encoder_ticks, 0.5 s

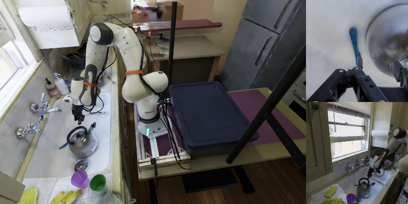R joints -64 40 33 -136 -33 178 -48, 499 -155 2, 28 19 -94, -64 77 -3, 50. Camera 49 618 865, -10 -72 -69, -99 14 0
1317,2506,2423,503,1675,4077,1507,50

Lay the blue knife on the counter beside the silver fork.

1295,2765,2479,763,1677,3924,1355,50
